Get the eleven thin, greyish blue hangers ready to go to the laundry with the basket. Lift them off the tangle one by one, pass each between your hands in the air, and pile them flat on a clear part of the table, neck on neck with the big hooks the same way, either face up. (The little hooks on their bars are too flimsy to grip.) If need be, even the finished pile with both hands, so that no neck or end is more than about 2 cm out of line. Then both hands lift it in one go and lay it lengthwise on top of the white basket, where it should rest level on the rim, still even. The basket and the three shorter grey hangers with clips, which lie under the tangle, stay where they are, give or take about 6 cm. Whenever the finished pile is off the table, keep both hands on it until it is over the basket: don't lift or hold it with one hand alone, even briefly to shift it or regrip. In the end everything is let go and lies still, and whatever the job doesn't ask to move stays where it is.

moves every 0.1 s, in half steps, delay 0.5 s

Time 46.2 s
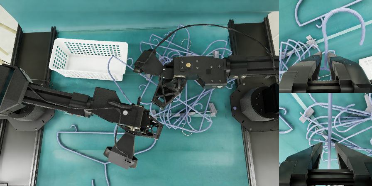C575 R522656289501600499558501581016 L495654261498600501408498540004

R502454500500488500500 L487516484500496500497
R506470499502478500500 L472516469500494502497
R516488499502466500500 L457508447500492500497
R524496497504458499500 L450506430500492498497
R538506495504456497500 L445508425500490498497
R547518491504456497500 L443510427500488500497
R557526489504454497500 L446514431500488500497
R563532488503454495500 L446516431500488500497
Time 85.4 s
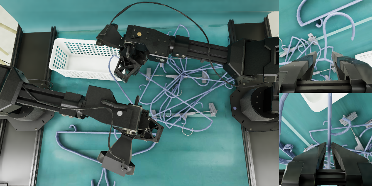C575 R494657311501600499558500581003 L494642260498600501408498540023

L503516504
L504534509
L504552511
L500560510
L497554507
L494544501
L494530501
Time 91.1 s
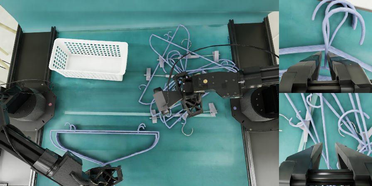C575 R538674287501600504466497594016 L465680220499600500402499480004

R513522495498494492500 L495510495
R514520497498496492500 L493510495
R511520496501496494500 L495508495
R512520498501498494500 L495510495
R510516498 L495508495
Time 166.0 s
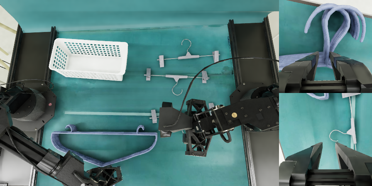C575 R533651257485599494510507599017 L464684218499600496402498481015

R453516476500490502500 L490466502497466493500
R448518473502490502500 L483476507496458491500
R446520472502490502500 L471480510496458491500
R444520472500488502500 L464482513497458493500
R444522472500488502500 L456482513497460493500
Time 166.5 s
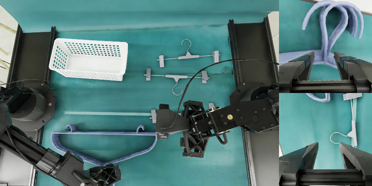C575 R530653255485599494508507599031 L463683219497600498402497478032

R444522472500488502500 L448484518496460491500
R448522471501486504500 L443484521496460491500
R448524471503486504500 L436486527495460493500
R448524471503484504500 L432488529495460493500
R450530473503482504500 L429490532495462493500
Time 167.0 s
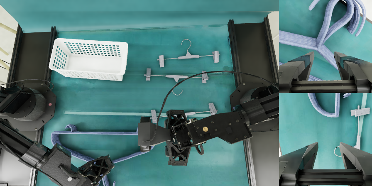C575 R518659249486599495499505600032 L457679223503600496418501443032

R453530476501482504500 L428492530495466493500
R468516484500488502500 L451496520497480494500
R475514486501490504500 L459498518497484496500
R479512488501488504500 L461500518497484496500
R480514490501488504500 L461498518497486496500
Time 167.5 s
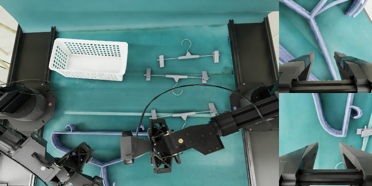C575 R507666244486599495488503599032 L444676230510599495442502418032

R484508491500490502500 L468500512500490498500
R486506492499492504500 L474502511500492498500
R491504494499492504500 L477502508502494498500
R493504495499492504500 L479500508500494498500
R495504495500494502500 L481502506
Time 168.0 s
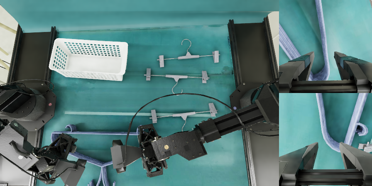C575 R501673241486599495479502598032 L434675235514599494457501410032

R495504497500494502500 L481502508502496500500
R495504495500494502500 L483502507502496500500
R493502497500494502500 L483504507502496500500
R495496497 L487504505
R495492497 L492504502
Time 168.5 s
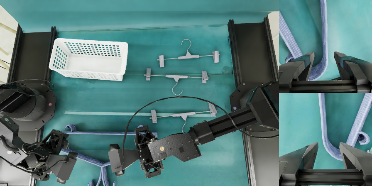C575 R499675240485599495474501597032 L430675237516599494463500407032

R495488497 L496504501
R497488496 L498504500
R497488496 L498504500
R497486496 L498504498
R497488496 L498504498
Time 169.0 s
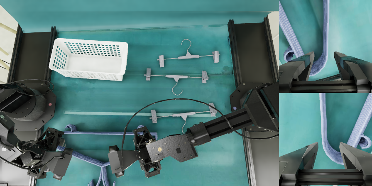C575 R499678240487599495471500596032 L427674239516598494467500406032

R498490500
R498490500
R500494500
R500494500
R500492500
R500492500
hold
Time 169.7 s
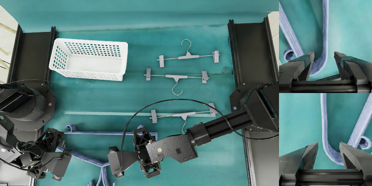C575 R499678239486599495470500595032 L426675239516599495466501406032

hold
hold
hold
hold
hold
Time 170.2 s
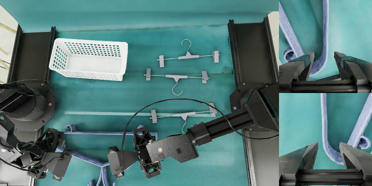C575 R499677239485599495470500595032 L426675239516599495466501406032

R501520496 L500518498
R504540489 L499538496
R504562489 L499560496
R507582493 L500566498
R508572498 L498546498
R509566502 L500540500
R507564503 L498542500
R507566503 L498542500
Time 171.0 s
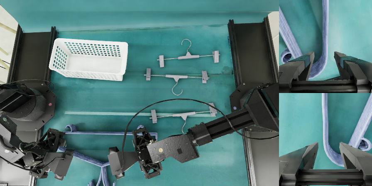C575 R498679238483598494470501595032 L426680238516599495467501406032

R507560503 L498536500
R507554503 L498530502
R509550504 L500524500
R509544504 L498520502
R511542504 L498516502
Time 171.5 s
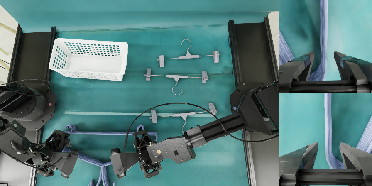C575 R498689237483598494470501595032 L426690238516599495466501406032

R509538504 L498514502
R509536504 L498512502
R509534504 L498510502
R511534504 L498508502
R511532504 L496508503
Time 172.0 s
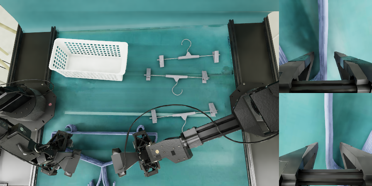C575 R498694237483598494470501595032 L426695238516599495466501406032

R509532504 L498508502
R511530504 L498506502
R511528504 L497506505
R509526504 L497504505
R509526504 L497506505
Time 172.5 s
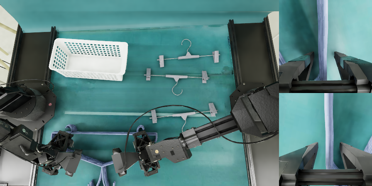C575 R498696237483598494470501595032 L427697238516599495466501406032

R509526504 L497506505
R507518503 L495506505
R505510503 L496504503
R502504502 L497504505
L497504505
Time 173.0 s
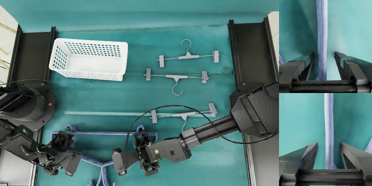C575 R498697237483598494470501595032 L427697238517598494466500406032

L495506505
L495506505
L495506505
L497504505
R500504500 L497504505
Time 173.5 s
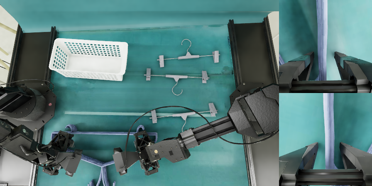C575 R499699238485599495471501596032 L427697237517598494466500406032

R500506500 L495506505
R500506500 L497504505
R502506500 L495506505
R502506500 L497504505
R502506500 L497504505
R502506500 L495506505
R502506500 L497504505
R502506500 L495506505
R502506500 L495506505
R502506500 L495506505
R502506500 L495504505
R502506500 L495504505
R502506500 L495506505
R502506500 L497504505
R502504500500500500493 L495504505500500502493
R502502500500500500493 L495504505500500502493
R502504502500500500487 L495504507502500502487
R502504502500498500491 L497502505502500502490
R502502502500500500495 L497502505502500502495
R503504504 L497502505
R501504504 L497502505
R503504504 L497502505
R503504504500500498492 L496502503500500500493
R501502504500500500492 L498502502500500500493
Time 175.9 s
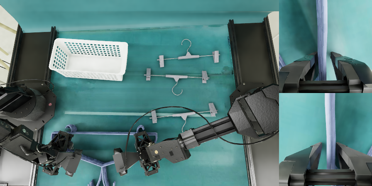C575 R499699237484599494470501596019 L427697237517598494466500406018

R501504506500500498495 L498502502500500500495
R501502504 L498502502
R503502504
R503504504 L498502502
hold
R501502504
hold
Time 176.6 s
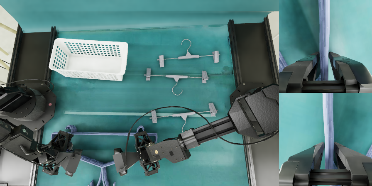C575 R499699237484599494470501596011 L427697238517598494466500406012

R503504504
L498502502
R500502502502500500489 L498500500500500500488
R501502504502500500489 L498502502500500500488
L498496502
L500496502
hold
R502498502 L498492500
R502492500 L498486500
R502478500 L500474498
R502466500 L501462496
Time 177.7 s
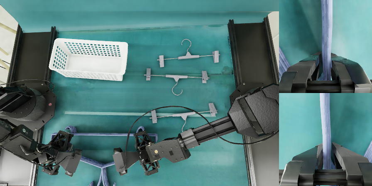C575 R499699237484599494470501596004 L427697238517598494466500406004

R504450497 L501452494
R504440491 L502446489
R504450489 L503458485
R506466489 L503474485
R504474489 L501486485
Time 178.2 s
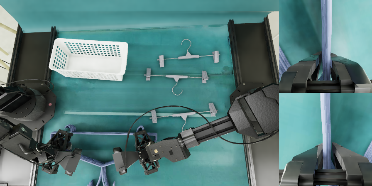C575 R498699239484599496470499596004 L426695240516599496465502406004

R504476487 L503486483
R506478489 L501488485
R504476489 L501488485
R506478489 L501488485
R504476487 L501488485
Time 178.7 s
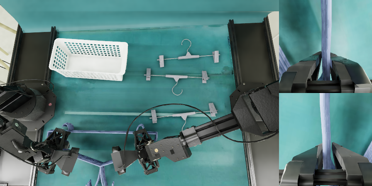C575 R498694239485599496471499596004 L426690240516599497465503406004

R504476487 L503488485
R504476487 L503488485
R504476489 L503488485
R504476489 L503488485
R504476487 L501488484
R506478489 L501488484
R504476489 L501488484
R504468489 L502478487
R504458491 L502468487
R503442495 L501452494
R504432497 L500442498
R500418508 L498430509496500499497
R499412515496500501496 L497422515
R496410523 L495422525494500499497
R496414531 L494426534494500499497
R495420540496502501496 L492432542494500499497
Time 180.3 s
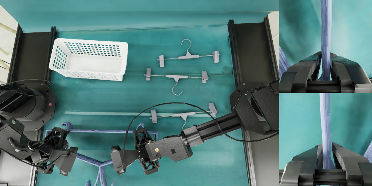C575 R498689240485599496471499596004 L426685241516599497465503406004

R494424544 L493436546494500499497
R493432550 L490444553494500499497
R492436556 L489450557
R489442561498502502496 L487458561
R490446563 L486464564
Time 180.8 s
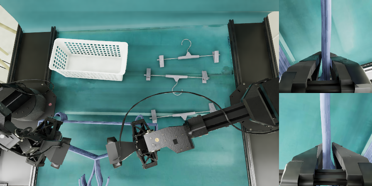C575 R497676248485599496472500596004 L424671250516599497464503407004

R488452565 L486470568
R488454567496502503496 L485472570496498501496
R489458569 L485478570
R489460569 L485480572496498501496
R489464571 L484486574
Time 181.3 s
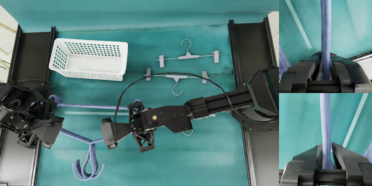C575 R494668262486599496473500596004 L422662265516599495462502407005

R487468572498502502496 L482488575498498500497
R485472572 L482490575
R486476574 L480492575
R486482576 L482492577
R486482578 L483494581
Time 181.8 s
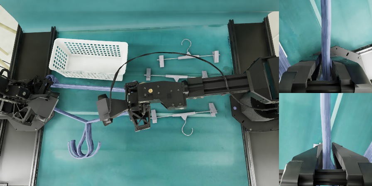C575 R491663277485599495474501597005 L419658281517598494461501408004

R486484578500502500496 L483494583501498504497
R487484580 L484494585
R487488580 L484494587
R489488580 L484496587
R493486558 L488492563502498500497
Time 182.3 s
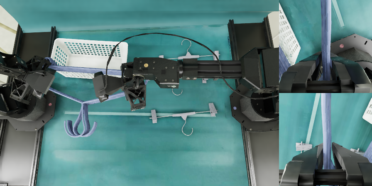C575 R488662293485599495474501597004 L416658297517598492460500408004

R493486550500502502496 L491492557
R493484550 L492492556
R495486550 L491492557
R496484545 L492490552506498501497
R497484539 L492490544506498501497
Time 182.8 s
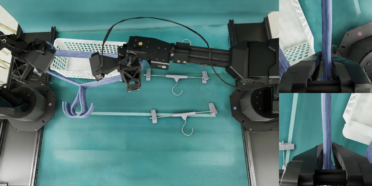C575 R485663306485599495475501597004 L413659311516598490459498409004

R497482535 L493490540506498501497
R496482531 L493490538506498501497
R498482531 L493488536506498499497
R498482531 L493488536508498498497
R497480529 L493488536508498498497
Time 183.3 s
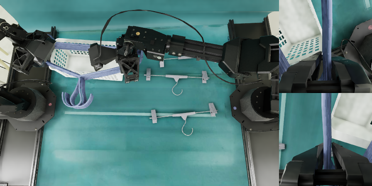C575 R484664314486599495475502597004 L412660319515598489459496409004

R499480527 L494488532506498501497
R500480522 L495486527506498501497
R499478516 L496486523508498498497
R499478515 L496486519508498498497
R498478513 L496486519508498498497
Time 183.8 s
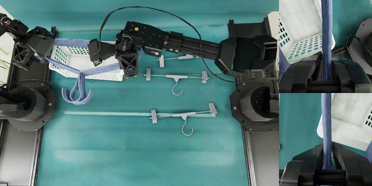C575 R483665318486599495476502597004 L411661323515598489459496409004

R500480512 L497486519506498499497
R500482510 L497488515506498499497
R502486508 L498492511
R500488502 L497496507
R500490500 L497496505
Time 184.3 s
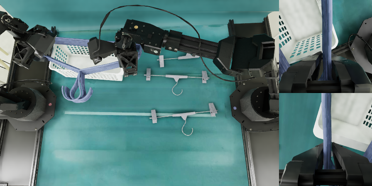C575 R483664319486599495476502597004 L411661324515598489459496409004

R500490500 L496498503
R500490498
R502492498
R500492500
R500492498
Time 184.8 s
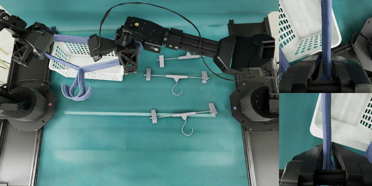C575 R483663320485599495476501597004 L411659326516598491459499409005

R500492498
R502494500
R502494498
R502494498
R500492500
R500492500
R502494500
R500504502500502502496 L497512505
R499516504 L496522509
R499524504 L498530509
R500528500 L496536503
R499526496 L497534496
R499520494 L497530493494498503497
R498514492 L496522491494498503497
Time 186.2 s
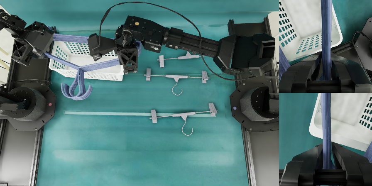C575 R482664321484599495476501597004 L411660327516598493458500409005

R500510492 L496516489
R498508492500500498514 L496514489494498501514
R498506492500500498508 L496514489494498501508
R498506492500500500505 L498512488494498501505
R495506493 L505512485
